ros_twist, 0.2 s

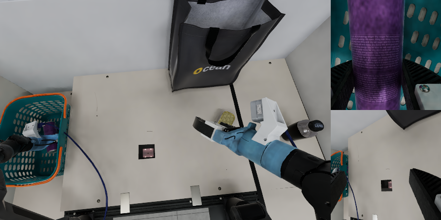R 259 -171 455, 60 44 -67, -7 -80 -59, 89. L 353 511 37, 22 6 -97, 27 -96 0, 55. Camera 160 -44 880, 34 -3 -94, -10 -99 -1

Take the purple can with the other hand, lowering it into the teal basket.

right_twist: {linear: {x: 0.000, y: 0.000, z: 0.000}, angular: {x: 0.00, y: 0.00, z: 0.00}}
right_gripper: {position: 0.090}
left_twist: {linear: {x: -0.003, y: 0.001, z: 0.002}, angular: {x: 0.00, y: 0.00, z: 0.00}}
left_gripper: {position: 0.049}
